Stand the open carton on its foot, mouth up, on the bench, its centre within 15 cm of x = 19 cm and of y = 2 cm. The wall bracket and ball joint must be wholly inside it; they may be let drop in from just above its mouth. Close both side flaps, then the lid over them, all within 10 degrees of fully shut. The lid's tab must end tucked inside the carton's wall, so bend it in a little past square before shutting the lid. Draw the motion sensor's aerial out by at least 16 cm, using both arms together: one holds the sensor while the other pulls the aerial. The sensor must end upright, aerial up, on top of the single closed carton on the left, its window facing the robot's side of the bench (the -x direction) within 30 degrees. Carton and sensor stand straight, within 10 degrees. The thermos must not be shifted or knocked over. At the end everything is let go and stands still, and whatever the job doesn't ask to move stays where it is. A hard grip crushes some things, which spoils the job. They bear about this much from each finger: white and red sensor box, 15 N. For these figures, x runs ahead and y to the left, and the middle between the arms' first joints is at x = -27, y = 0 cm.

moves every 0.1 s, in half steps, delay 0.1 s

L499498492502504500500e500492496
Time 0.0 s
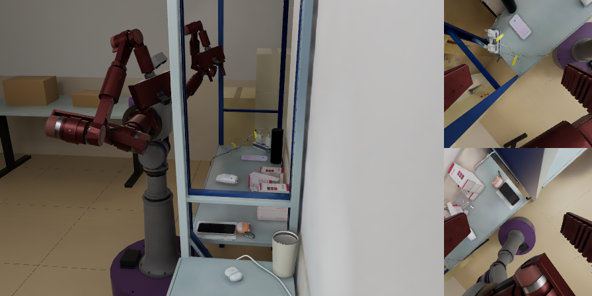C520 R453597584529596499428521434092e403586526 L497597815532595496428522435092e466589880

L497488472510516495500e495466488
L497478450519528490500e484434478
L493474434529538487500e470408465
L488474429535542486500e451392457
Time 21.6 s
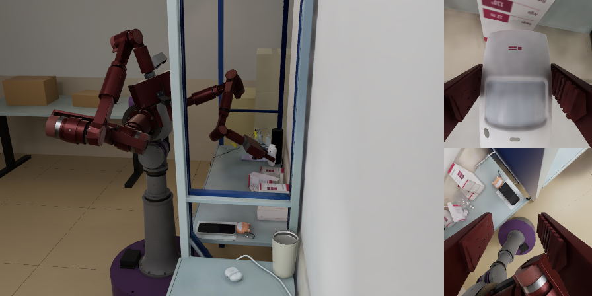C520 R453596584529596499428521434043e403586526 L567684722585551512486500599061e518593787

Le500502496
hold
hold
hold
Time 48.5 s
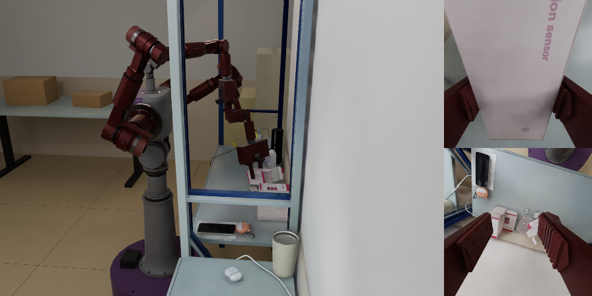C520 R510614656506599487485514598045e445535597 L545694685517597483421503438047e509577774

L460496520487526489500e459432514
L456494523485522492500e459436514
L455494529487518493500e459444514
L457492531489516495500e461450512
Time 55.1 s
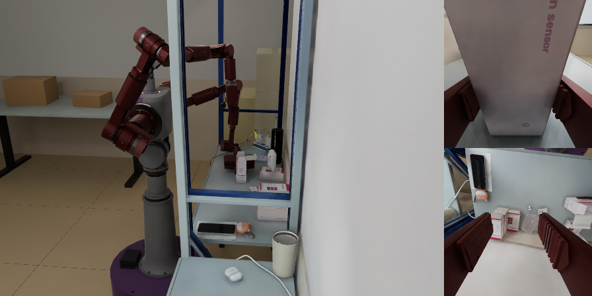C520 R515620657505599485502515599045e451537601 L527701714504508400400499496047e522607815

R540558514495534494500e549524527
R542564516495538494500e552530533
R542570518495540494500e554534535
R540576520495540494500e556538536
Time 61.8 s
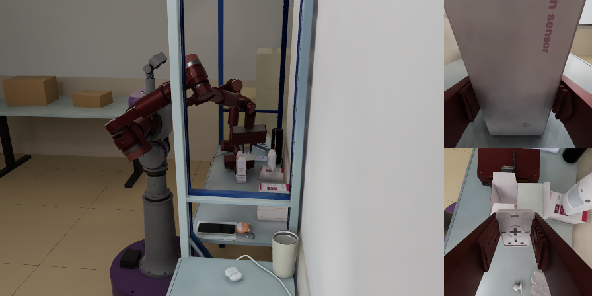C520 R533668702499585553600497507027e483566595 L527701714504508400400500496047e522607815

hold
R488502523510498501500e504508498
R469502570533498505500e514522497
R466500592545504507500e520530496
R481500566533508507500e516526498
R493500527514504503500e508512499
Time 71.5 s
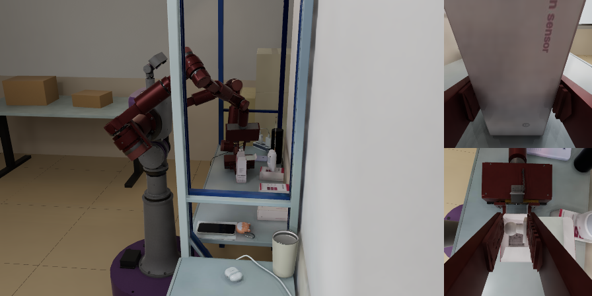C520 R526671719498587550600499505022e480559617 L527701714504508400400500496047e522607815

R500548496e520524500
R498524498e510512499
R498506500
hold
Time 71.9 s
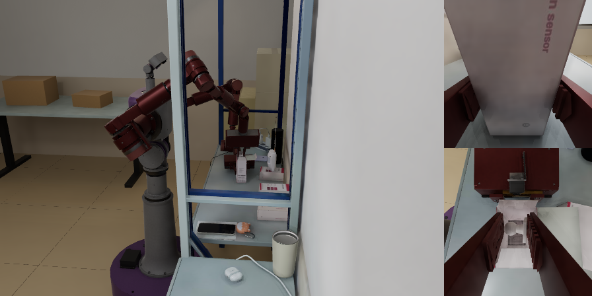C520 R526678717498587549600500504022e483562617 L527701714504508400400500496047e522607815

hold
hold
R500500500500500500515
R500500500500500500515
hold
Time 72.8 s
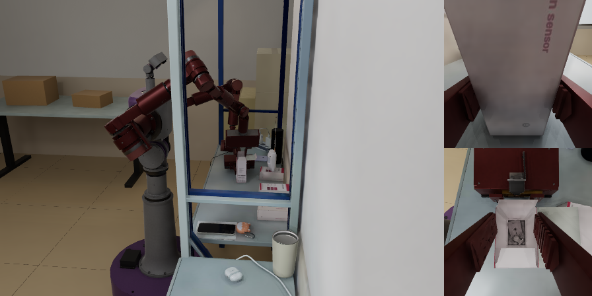C520 R526678717498587549600499504036e483562617 L527701714504508400400500496047e522607815

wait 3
R500494502500500500464
R501488506500502500464
R501480510500500500486
R501476510e499500494
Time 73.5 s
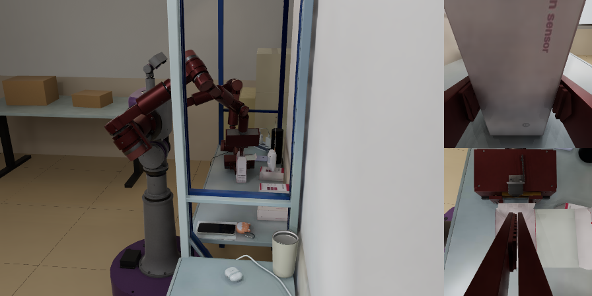C520 R527677718499587550600499503000e482562617 L527701714504508400400500496047e522607815

R499484508e503504492
R499486512
R500484518
R498488522
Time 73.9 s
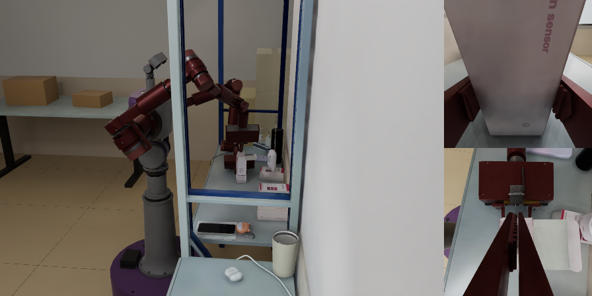C520 R527673721499587550600499504000e482561617 L527701714504508400400500496047e522607815

R499494526
R500498518
R498506516e512516501
R498512520e516520502
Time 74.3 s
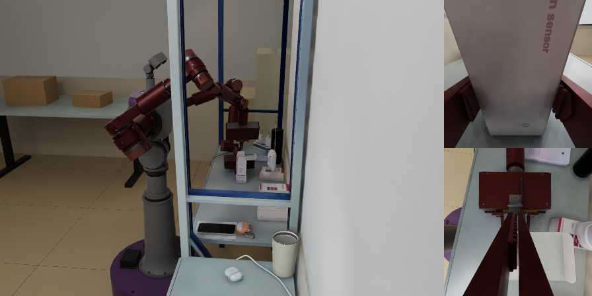C520 R527671725499587550600499504000e482562620 L527701714504508400400500496047e522607815

R499520512
R498524504
R499518488
R502512478
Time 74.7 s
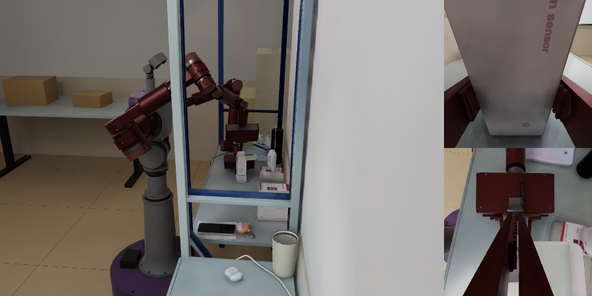C520 R526675727499587550600499504000e485565620 L527701714504508400400500496047e522607815

R501506486
R500506484e508510477
R500510478e509512471
R500508484
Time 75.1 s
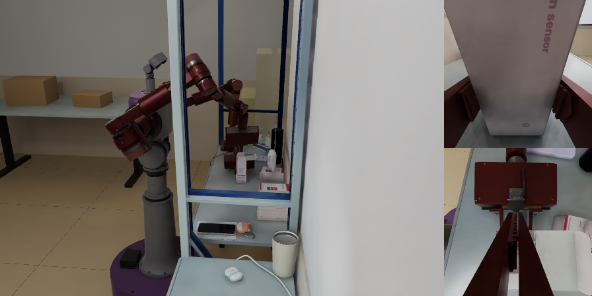C520 R526677723499587550600499504000e486566617 L527701714504508400400500496047e522607815

R502508484
R500512480
R500500482
R500484484
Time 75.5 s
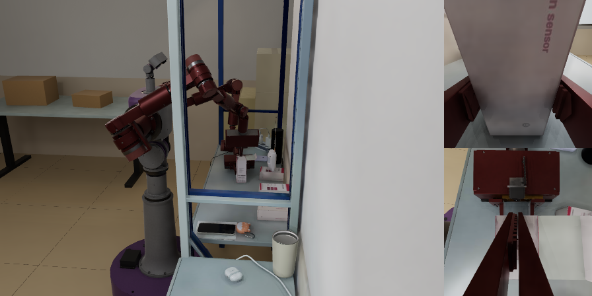C520 R526679719498587550600499504000e486567613 L527701714504508400400500496047e522607815

R500480482
R502480482
R502490480
R501500476
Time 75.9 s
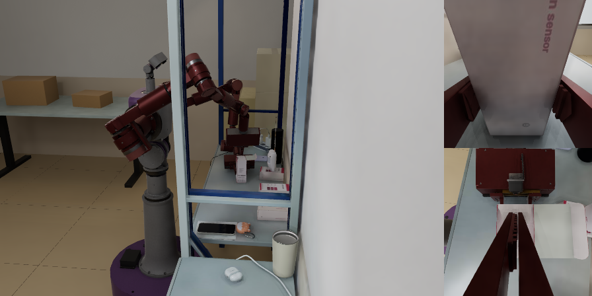C520 R527676715499587550600499504000e485565610 L527701714504508400400500496047e522607815

R500514484
R501524494
R500516498
R500508500
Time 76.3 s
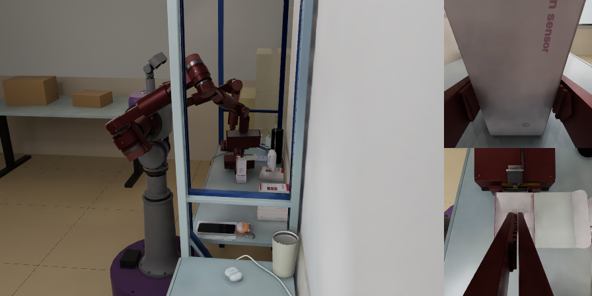C520 R527678712499587550600499504000e485566607 L527701714504508400400500496047e522607815

R500508502
R502494502
R504478504e499500490
R502482504e501502492
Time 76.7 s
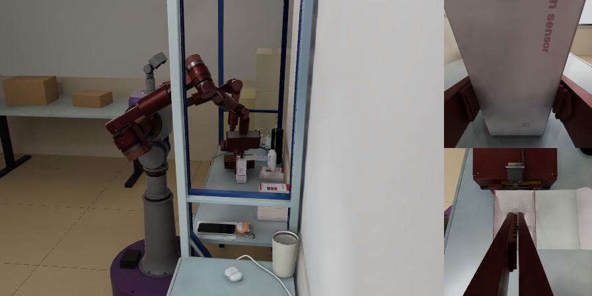C520 R527678713498587549600500504000e486566607 L527701714504508400400500496047e522607815

R508486503500500496500
R514482503499502492500
R521488504497502486500
R527494505496500480500
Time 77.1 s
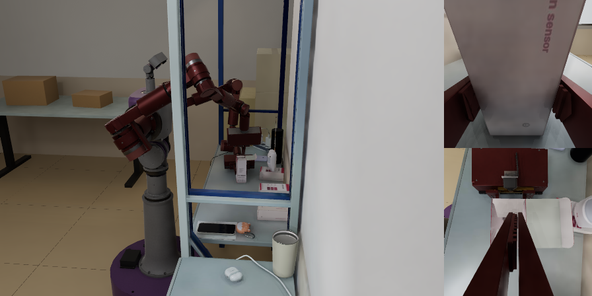C520 R530674713503587549600495503000e484564608 L527701714504508400400500496047e522607815

R519496504497500486500
R519496504497500488500
R524496503496500482500
R518498502497500486500
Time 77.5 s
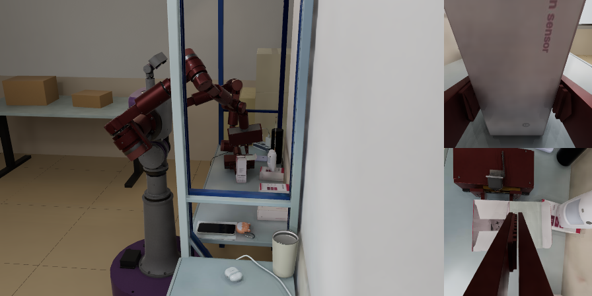C520 R534673714513587547599484503000e481560613 L527701714504508400400500496047e522607815

R518498502497500488500
R524496503496500484500
R518498502497500488500e479480532
R517500504499500492500e487488528
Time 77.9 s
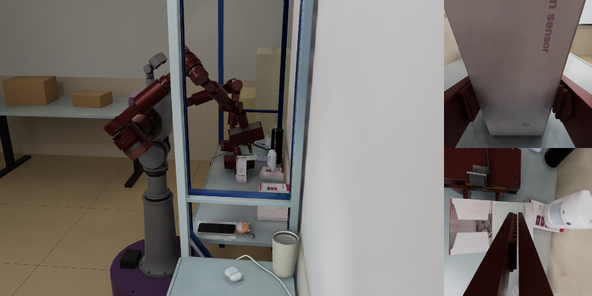C520 R539673715522587545596474503000e477556619 L527701714504508400400500496047e522607815

R524502503499500490500
R518502502499500492500
R518502500499500494500
R526502501499500494500
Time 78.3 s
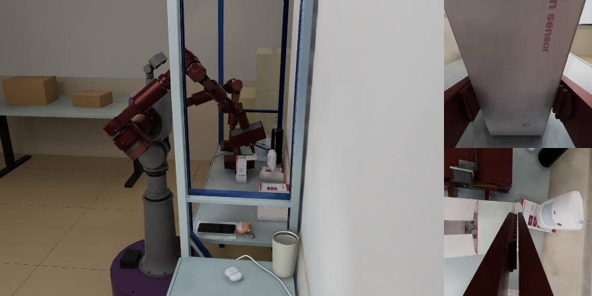C520 R543673715527585544595468503000e476554624 L527701714504508400400500496047e522607815

R518502502
R516502502499500494500
R524504501499500492500e495498525
R516504500
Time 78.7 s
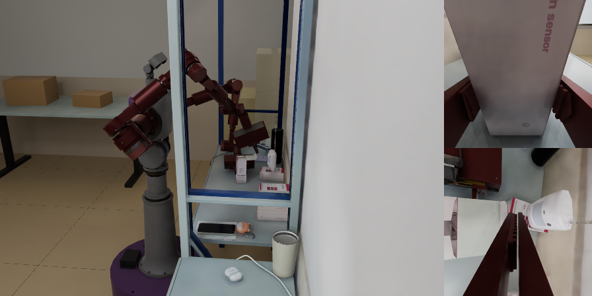C520 R548673716531584544593464503000e476555626 L527701714504508400400500496047e522607815

R510512501500500496500
R510522501
R502524500
R498524500
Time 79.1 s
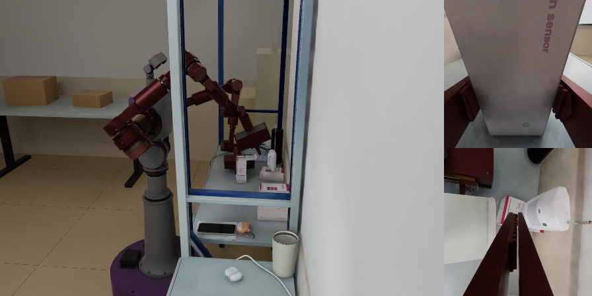C520 R550676716534583544592461503000e475555630 L527701714504508400400500496047e522607815

R486516499
R474508499
R484502500
R490500499
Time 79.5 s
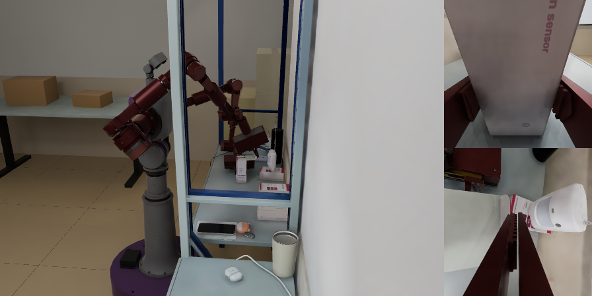C520 R548679716534583544592461503000e475555632 L527701714504508400400500496047e522607815

R484502500
R490500499
Re491494511
R506502497503500508500e520514476
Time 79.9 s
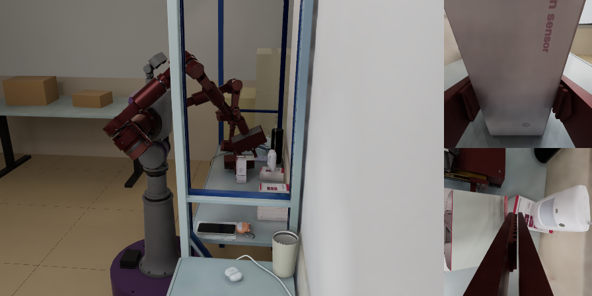C520 R546679716534583544592461503000e474554632 L526701714504508400400500496047e522607815

R514504495505498514500
R515510490508498519500
R519514486510498523500
R511520491512498523500
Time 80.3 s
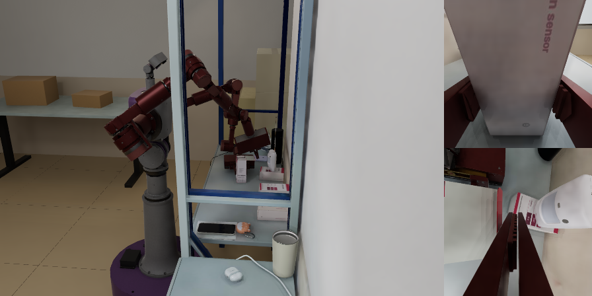C520 R548680714524585547596471504000e482561622 L526701714504508400400500496047e522607815

R501528492512500521500e547572433
R501516494507500511500
R501518492507500511500
R501522492510498515500
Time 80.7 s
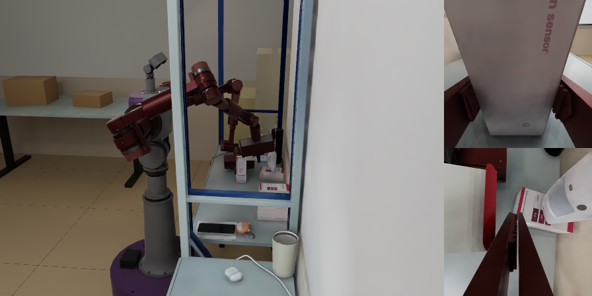C520 R549684713513583554598483503000e491574609 L526701714504508400400500496047e522607815

R498516496507498513500
R497516494505500512500
R499520494507500513500
R499520494507500513500
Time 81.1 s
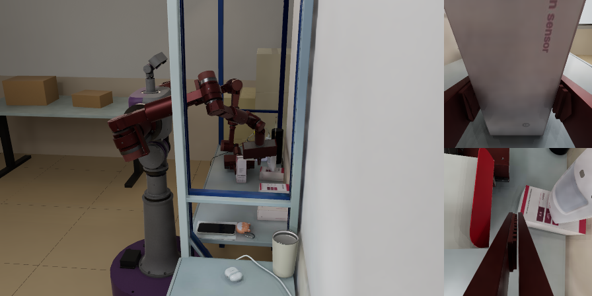C520 R549688711504581558600492504000e495583604 L526701714504508400400500496047e522607815

R493514495505500510500
R487512495503500508500
R488510499503498506500
R488504499
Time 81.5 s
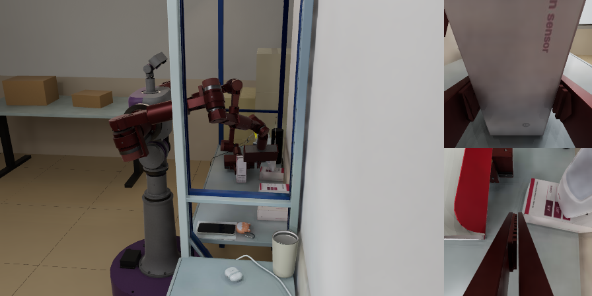C520 R547691710499579561600499503000e497589601 L526701714504508400400500496047e522607815

R488498499
R488498499
R490498499
R492498499
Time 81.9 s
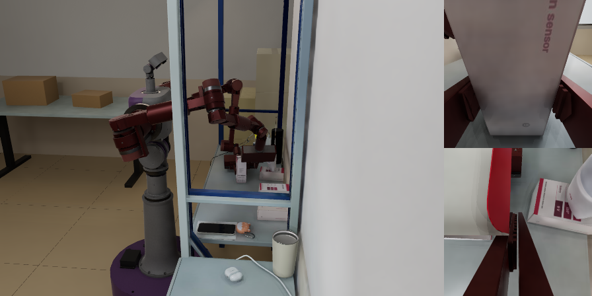C520 R544691710497579561600500505000e496589599 L526701714504508400400500496047e522607815

R492488501
R492478501
R496484500
R498488500
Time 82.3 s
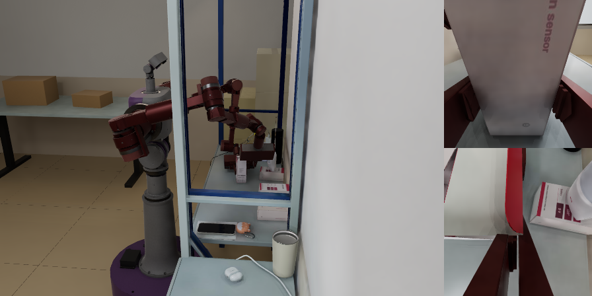C520 R543689710497579561600500504000e495586599 L526701714504508400400500496047e522607815

R498486500
R500492500
hold
hold
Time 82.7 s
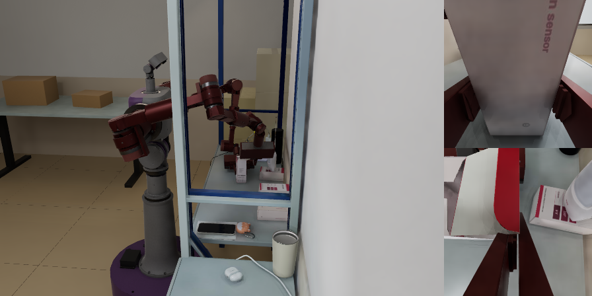C520 R543687710498579561600500504000e495585599 L526701714504508400400500496047e522607815

hold
R498494500
R496488500
R496480502498500498500
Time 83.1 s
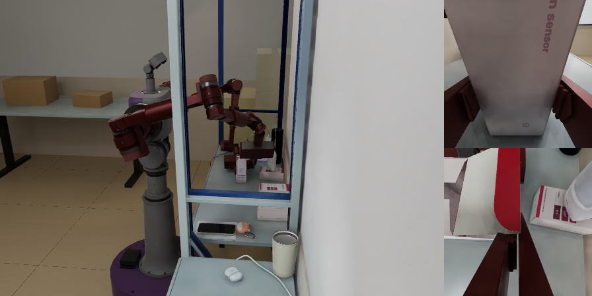C520 R543686710498579561600500504000e495584599 L526701714504508400400500496047e522607815

R495476507
R491476507496500500500
R489476507494500501500
R487478507
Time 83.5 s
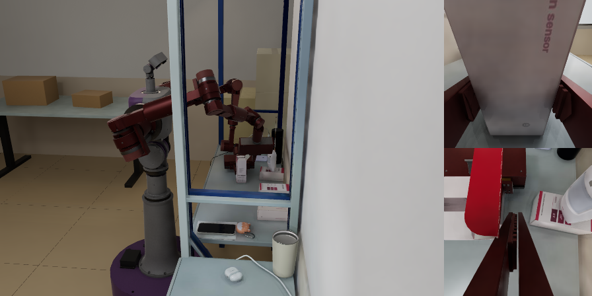C520 R542681710498581559600500503000e493580600 L527701714504508400400500496047e522607815

R483480506496500498500
R480480504
R483482506496500500500
R481484506494500501500
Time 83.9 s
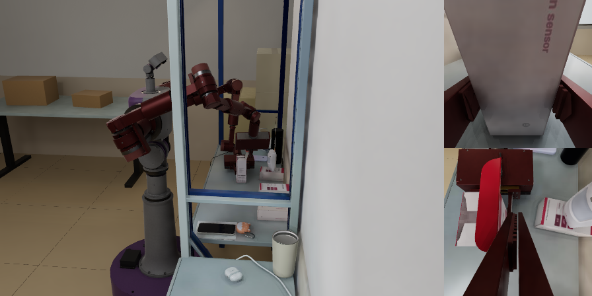C520 R537677712498582557600500504000e490574602 L527701714504508400400500496047e522607815

R479484508494500499500
R481484508494500499500
R481488508
R486494505496500500500
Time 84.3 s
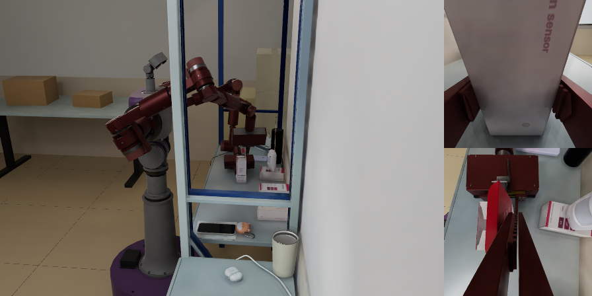C520 R533673714499584554600499503000e487569605 L527701714504508400400500496047e522607815

R488498505
R485502506496500498500
R485502506
R492500503
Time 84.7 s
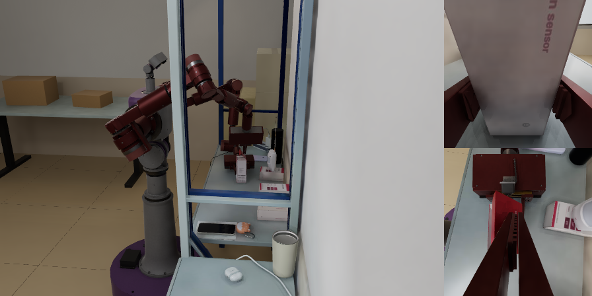C520 R530673715499586551600500503000e486566608 L527701714504508400400500496047e522607815

R494504501
R492508501498500500500
R492508501
R492508501
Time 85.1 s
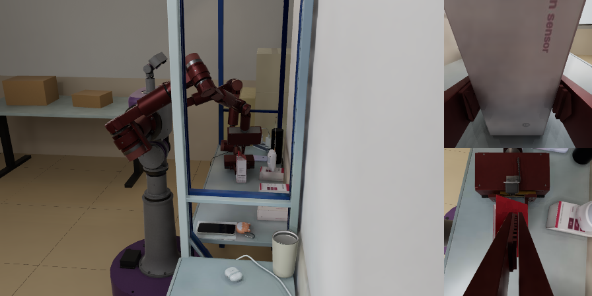C520 R528674715499586550600500503000e485565609 L527701714504508400400500496047e522607815

R494508501
R496506500
R496506500
R498506500e505510493
